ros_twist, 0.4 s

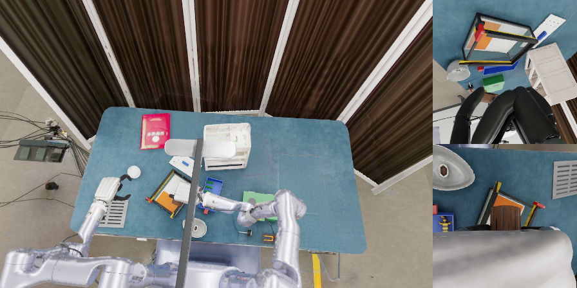R 317 133 175, -6 40 -91, 7 92 40, 43, tips -15 94 119, -32 125 144, -31 74 86, -43 74 67, -58 71 57. L 331 346 212, 23 -74 -63, 95 5 29, 55, tips 24 89 127, 45 131 145, 34 77 77, 47 83 63, 62 81 51. Camera 10 -39 1320, 45 3 -89, 8 -100 1

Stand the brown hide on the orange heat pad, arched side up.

right_twist: {linear: {x: 0.024, y: 0.065, z: -0.080}, angular: {x: -0.20, y: 0.35, z: -0.22}}
right_gripper: {position: 0.000}
right_thumb: {thumb_x: 0.000, thumb_y: 0.000, thumb_z: 0.000}
right_index: {index_x: 0.000, index_y: 0.000, index_z: 0.000}
right_middle: {middle_x: 0.000, middle_y: 0.000, middle_z: 0.000}
right_ring: {ring_x: 0.000, ring_y: 0.000, ring_z: 0.000}
right_little: {little_x: 0.000, little_y: 0.000, little_z: 0.000}
left_twist: {linear: {x: 0.010, y: 0.040, z: -0.022}, angular: {x: 0.38, y: -0.31, z: 0.13}}
left_gripper: {position: 0.060}
left_thumb: {thumb_x: 0.000, thumb_y: 0.000, thumb_z: 0.000}
left_index: {index_x: 0.000, index_y: 0.000, index_z: 0.000}
left_middle: {middle_x: 0.000, middle_y: 0.000, middle_z: 0.000}
left_ring: {ring_x: 0.000, ring_y: 0.000, ring_z: 0.000}
left_little: {little_x: 0.000, little_y: 0.000, little_z: 0.000}
